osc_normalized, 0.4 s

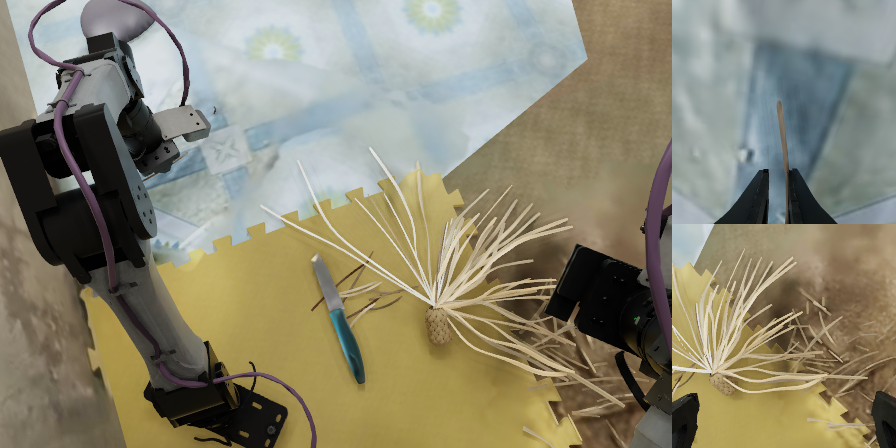R 270 -206 303, 46 -1 -89, 0 -100 1, 90. L 296 425 16, 0 0 -100, -51 -86 0, 10. Camera 63 3 805, 30 14 -94, 41 -91 0

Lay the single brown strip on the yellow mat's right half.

[0.000, 0.000, 0.000, 0.000, 0.000, 0.000, -1.00, 0.002, 0.001, 0.108, 0.000, 0.000, 0.000, 1.00]
